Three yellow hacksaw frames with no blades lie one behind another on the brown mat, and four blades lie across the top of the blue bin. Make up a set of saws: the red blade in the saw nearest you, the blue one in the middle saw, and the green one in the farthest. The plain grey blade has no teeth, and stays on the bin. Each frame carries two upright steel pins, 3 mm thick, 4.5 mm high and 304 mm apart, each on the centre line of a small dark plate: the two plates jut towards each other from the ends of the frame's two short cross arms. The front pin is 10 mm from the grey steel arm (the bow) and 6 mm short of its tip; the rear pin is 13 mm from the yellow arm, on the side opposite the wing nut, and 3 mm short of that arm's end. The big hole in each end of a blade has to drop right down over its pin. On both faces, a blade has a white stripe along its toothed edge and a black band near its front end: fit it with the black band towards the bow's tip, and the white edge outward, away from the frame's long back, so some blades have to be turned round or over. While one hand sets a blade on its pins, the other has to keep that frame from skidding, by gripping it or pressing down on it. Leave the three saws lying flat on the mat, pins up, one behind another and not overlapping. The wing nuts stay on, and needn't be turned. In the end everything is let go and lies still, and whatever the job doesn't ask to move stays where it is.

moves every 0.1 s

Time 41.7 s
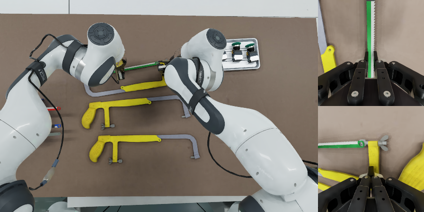C585 R510721304459591495591541509001e576617203 L465722308500600500481500598012e408622209

R505508493 L497503499
R505508493 L497502498
R505508493 L496502498
R505508493 L496502498
R505508493 L496502498
R505508493 L496502498
R505508493 L496502498
R505508493 L496502498
R505508493 L496502498
R505508493 L496502498
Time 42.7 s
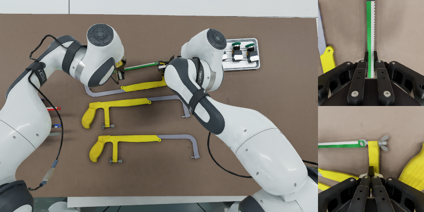C585 R510721304459591496591541509001e576617203 L465723308500600501481499598012e407621209

R505508493 L497502498
R505508493 L497502498
R505508493 L497502498
R505508493 L497502498
R505508493 L498500499
R505508493 L499498499
R505508493
R505508493
R505508493 L499498499499500501518
R505508493 L499498499499500501518
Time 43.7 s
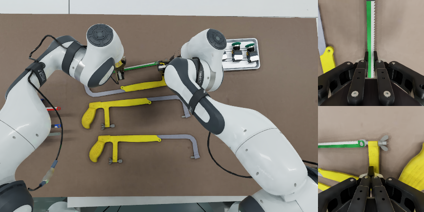C585 R510721304459591496591541509001e576617203 L465723308500600501481499598016e407621209

R505508493 L499498499499500501518
R505508493 L500498500499500501510
R505508493 L503496500
R505508493 L504495500
R505508493 L504495500
R505508493 L504495500
R505508493 L504495500
